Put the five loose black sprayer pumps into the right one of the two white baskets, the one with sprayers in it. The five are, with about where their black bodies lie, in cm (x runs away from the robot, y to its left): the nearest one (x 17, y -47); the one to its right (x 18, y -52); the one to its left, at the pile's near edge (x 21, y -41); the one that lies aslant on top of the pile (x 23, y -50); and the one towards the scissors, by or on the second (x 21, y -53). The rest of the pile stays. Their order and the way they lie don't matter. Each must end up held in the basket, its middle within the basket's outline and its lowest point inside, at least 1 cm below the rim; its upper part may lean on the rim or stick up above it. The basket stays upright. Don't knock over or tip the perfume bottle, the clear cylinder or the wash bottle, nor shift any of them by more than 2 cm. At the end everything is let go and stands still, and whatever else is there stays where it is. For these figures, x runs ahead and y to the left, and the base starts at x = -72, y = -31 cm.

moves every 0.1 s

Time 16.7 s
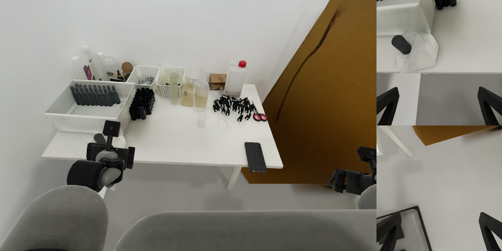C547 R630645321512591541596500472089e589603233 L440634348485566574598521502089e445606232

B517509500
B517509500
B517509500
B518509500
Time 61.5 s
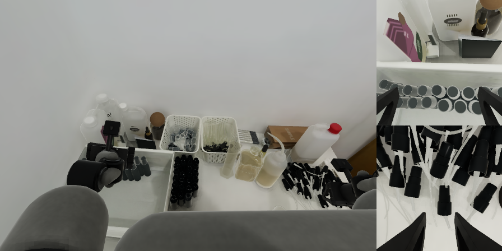C546 R625661316502596528600501491032e602592230 L441633348486566574598521500089e444605232

R504512495
R502504499
R502501500
hold
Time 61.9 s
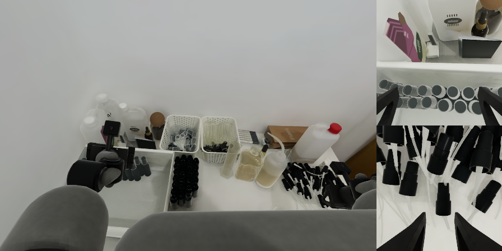C546 R625664314502597526600501491032e602592230 L441633348486566574598521500089e444605232

hold
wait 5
R503505497496500500500
R505510495494500500500
R504510499496500500500
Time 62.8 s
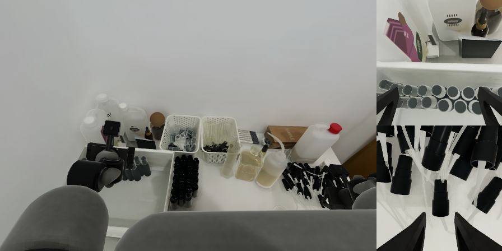C546 R626668313502598521600500491032e603591232 L441633348486566574598521500089e444605232

R502507503
R500507503
R501505504
R501504504
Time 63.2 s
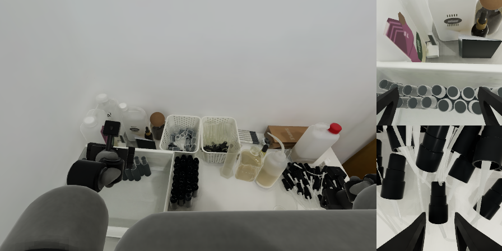C546 R627671313502598520600500491032e604591234 L441633348486566574598521500089e444605232

R500504504
R499505504
R499505503
R500502503501501500495
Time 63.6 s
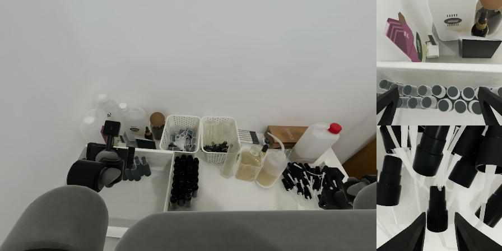C546 R627674313502598520600499491032e604592235 L441633348486566574598521500089e444605232

R500500503501501501495
R499499502500500501495
R498498502500500501495
R498498502500500500495
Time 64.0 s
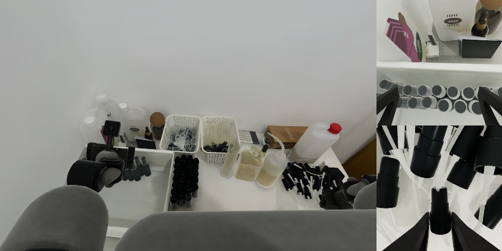C546 R627674314502598520600499491023e604592235 L441633348486566574598521500089e444605232

R498498502501500501495
R499498502501500501495
R500499500500500500495
R500499500500500500495
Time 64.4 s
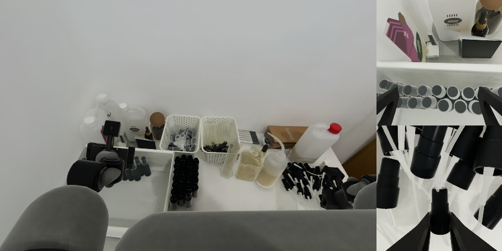C546 R627674314502598520600499491021e604592235 L441633348486566574598521500089e444605232

R500499500500500500508
hold
hold
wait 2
R500492500502499500500
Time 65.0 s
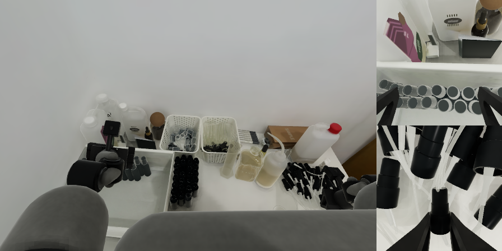C546 R627673314503598520600499491021e604591234 L441633348486566574598521500089e444605232

R500485500504498500500
R500474497507495500500
R499467495509493500500
R495458501509490500500
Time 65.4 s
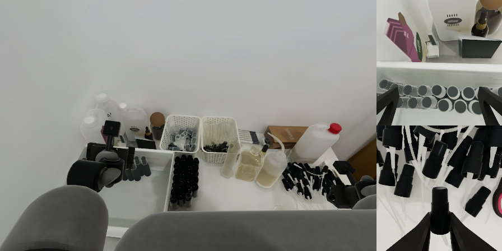C546 R627661315501595532600499498021e605589227 L441633348486566574598521500089e444605232

R489453506509489501500
R483450520506489501500
R480453529503489500500
R476452535503489501500
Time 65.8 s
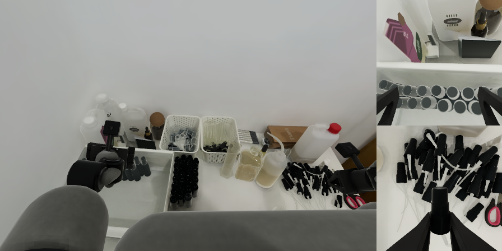C546 R622644322495592539599500511021e607585225 L441633348486566574598521500089e444605232

R480447539504489500500e515487528
R480448539504489500500
R478449539503489500500
R471455539503490502500
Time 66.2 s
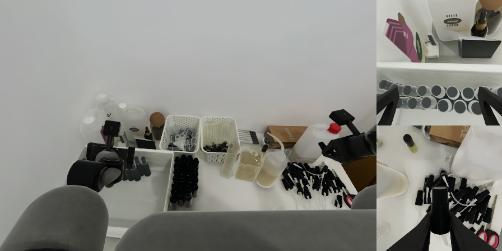C546 R612622339488589543596500527021e614578239 L441633348486566574598521500089e444605232

R466458540503490502500
R461464540504492503500
R459467541505493502500
R454476540505494504500e501484540
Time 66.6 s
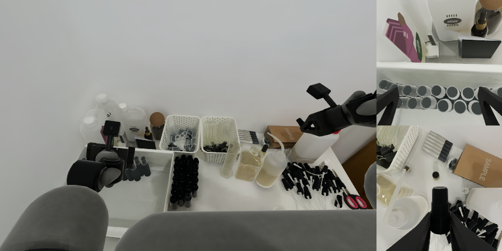C546 R594611354478587544592504539021e615574256 L441633348486566574598521500089e444605232

R452483539505495505500e497486539
R452487539506496505500
R448489539506496506500
R445494538505497506500
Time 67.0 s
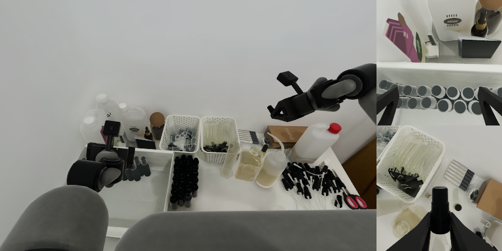C546 R573610367468583546588509546021e611573270 L441633348486566574598521500089e444605232

R445496537505497505500
R447504536504498504500e472505535
R449514534503500502500e468506533
R458530528500504499500
